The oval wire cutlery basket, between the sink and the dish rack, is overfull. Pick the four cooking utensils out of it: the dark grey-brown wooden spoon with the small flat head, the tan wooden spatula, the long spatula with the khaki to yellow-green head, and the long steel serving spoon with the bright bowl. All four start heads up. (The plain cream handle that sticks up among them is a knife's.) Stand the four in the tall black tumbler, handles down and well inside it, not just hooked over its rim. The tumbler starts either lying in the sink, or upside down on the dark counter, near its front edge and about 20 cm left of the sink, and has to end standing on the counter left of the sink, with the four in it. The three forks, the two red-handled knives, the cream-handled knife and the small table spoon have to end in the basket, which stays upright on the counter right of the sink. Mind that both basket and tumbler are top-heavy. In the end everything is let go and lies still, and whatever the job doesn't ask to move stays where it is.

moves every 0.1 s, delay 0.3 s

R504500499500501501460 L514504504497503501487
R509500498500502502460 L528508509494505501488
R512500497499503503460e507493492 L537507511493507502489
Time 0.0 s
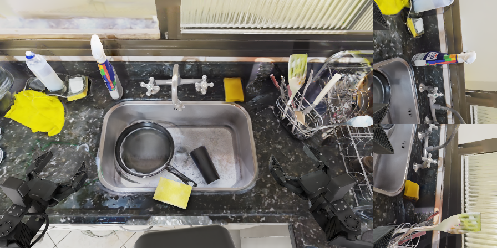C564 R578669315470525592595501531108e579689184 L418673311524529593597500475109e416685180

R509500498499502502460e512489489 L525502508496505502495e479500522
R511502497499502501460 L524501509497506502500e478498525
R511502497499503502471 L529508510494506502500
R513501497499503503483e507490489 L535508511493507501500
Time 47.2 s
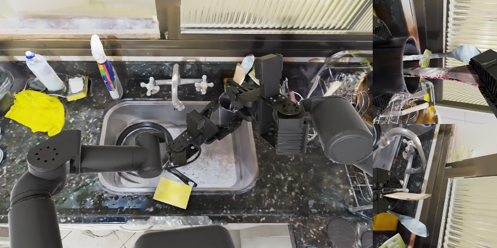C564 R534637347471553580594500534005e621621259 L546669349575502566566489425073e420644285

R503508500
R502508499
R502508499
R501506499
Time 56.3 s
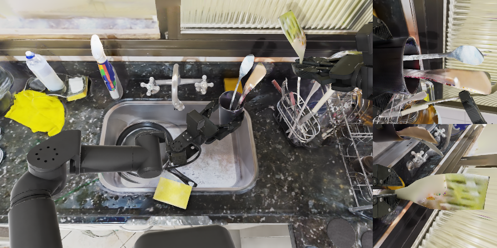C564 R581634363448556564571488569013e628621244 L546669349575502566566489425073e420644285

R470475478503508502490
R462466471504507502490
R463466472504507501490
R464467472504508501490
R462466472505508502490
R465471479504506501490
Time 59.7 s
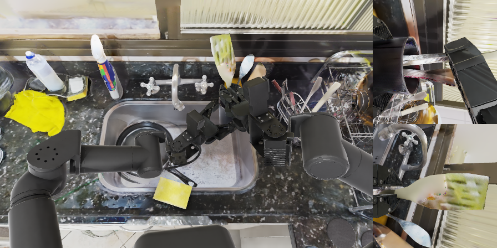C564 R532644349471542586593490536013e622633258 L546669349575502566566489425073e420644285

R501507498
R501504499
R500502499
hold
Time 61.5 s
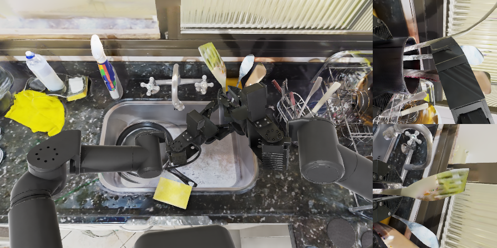C564 R532647349471542586593489536023e623634256 L546670349575502566566489425073e420644285

R512479469
R508485480
R515486485500503500500
R523487482498506500500
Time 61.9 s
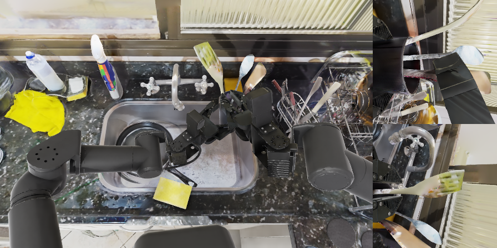C564 R534644340471543586593490536023e625631252 L546670349575502566566489425073e420644285

R527482482499507499500
R530489493497510500500
R535494505496514500500
R529498509496512500500
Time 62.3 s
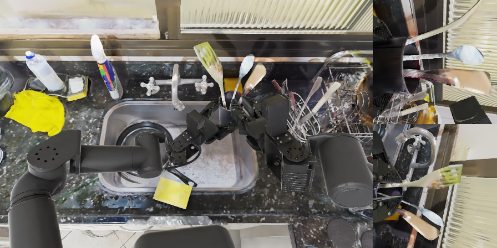C564 R540640335476545586594491532023e628627245 L546670349575502566566489425073e420644285

R527500510496511500500
R532501511495513500500
R528501510495511500500
R527503510495510501500
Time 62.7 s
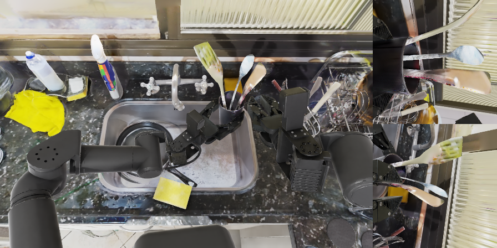C564 R554638336492550586599492514023e629625243 L546670349575502566566489425073e420644285

R531505512495512501500
R530506512495512500500
R527509513495511500500
R529512514496511500500
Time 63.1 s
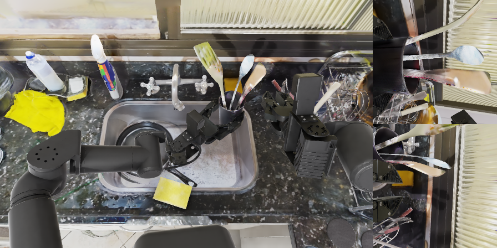C564 R567640341506556582600493497023e628625245 L546670349575502566566489425073e420644285

R531515514495511500500
R520510508497507500500
R519511509497507500500
R525515512496509500500
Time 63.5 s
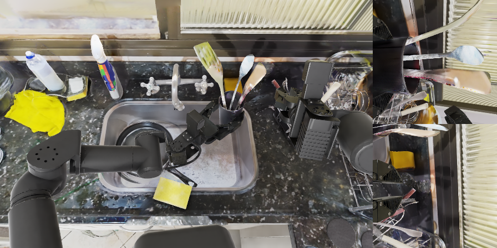C564 R579644346519561577598492482023e627627248 L546670349575502566566489425073e420644285

R530519515495510501500
R519513509497506501500
R520513509497507500500
R525516512496509500500
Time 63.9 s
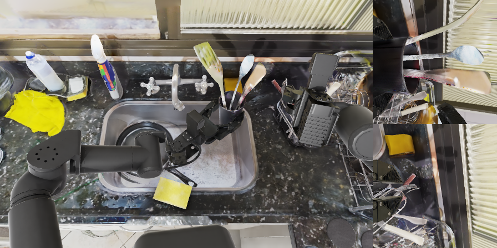C564 R588649351527565571596491472023e626628250 L546670349575502566566489425073e420644285

R528518513495510500500e496497508
R519512509497507500500e498494504
R516507508498505500500
R515507508498505500500
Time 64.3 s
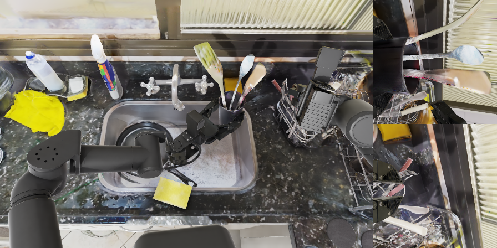C564 R597656355534569564592490462023e625629253 L546670349575502566566489425073e420644285

R515508508498505500500
R511506506499504500500
R510505504499503500500
R508505503499502500500
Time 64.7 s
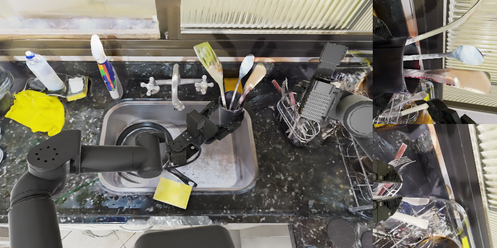C564 R603659358539571559589489455023e624628255 L546670349575502566566489425073e420644285

R506504503499502500500e499493502
R505504503499502500500e499492502
R506501503
R507501503499502500500
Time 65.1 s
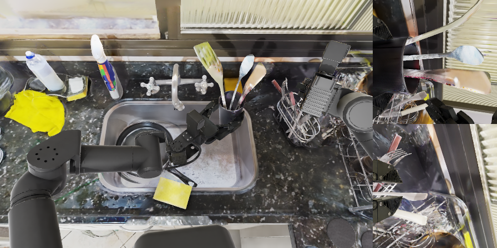C564 R606661360541572557587488452023e623628256 L546670349575502566566489425073e420644285

R506502502
R502501501
hold
hold
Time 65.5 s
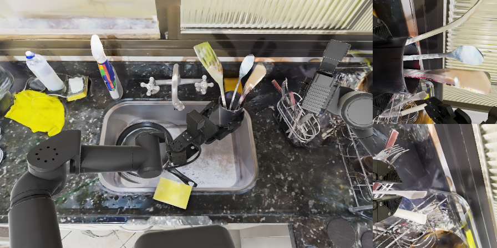C564 R608662361542572555586487450023e623627257 L546670349575502566566489425073e420644285

hold
R497513498499505496500
R493527495498509491500
R488528494496505493500
R499523500497503495500
R509518507500504496500
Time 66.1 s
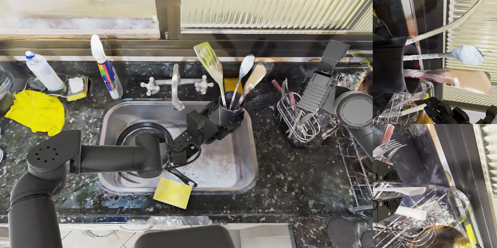C564 R608667360550570551581483444023e621627258 L546670349575502566566489425073e420644285

R507519505499502498500
R507515505
R510511507
R510511506e499495501
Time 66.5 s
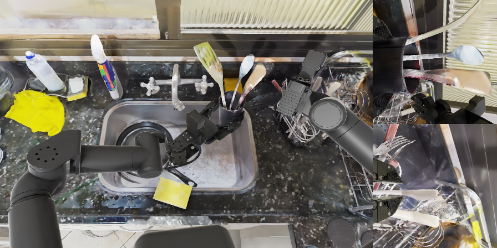C564 R608675361556568547578477442023e619627262 L546670349575502566566489425073e420644285

R508509504e499493501
R507504504
R506502505
R505502504
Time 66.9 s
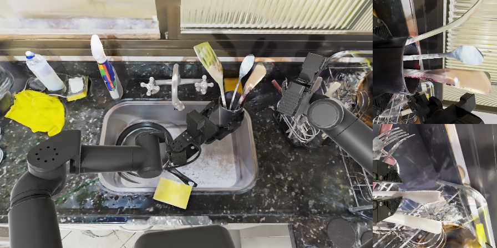C564 R611679363555569547578477442023e619627263 L546670349575502566566489425073e420644285

R504503504
R504503504
R504504504
R503503502
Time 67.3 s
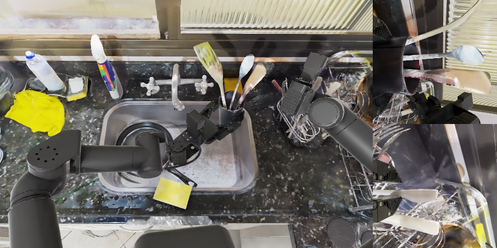C564 R614680365556568547578477442023e618626263 L546670349575502566566489425073e420644285

Re500494501
Re500494500
R500498500
R498498501
